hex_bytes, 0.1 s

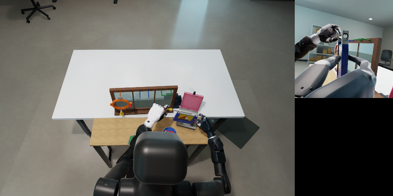R 318 990 517, -89 -37 25, 32 -13 94, 13, tips 1 94 166, 1 132 180, -12 97 120, -32 101 120, -51 103 118. L 147 930 543, 76 40 52, 16 -88 44, 15, tips -13 112 155, -13 155 160, 5 116 106, 20 117 104, 41 119 104. Camera 1200, 1 83 56, 100 -1 0

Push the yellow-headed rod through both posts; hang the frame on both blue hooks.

800800800800800800FFF8008008008008008008008008008008008008008008007E77FF819800800800FFF800800800800800800800800800800800800800800800
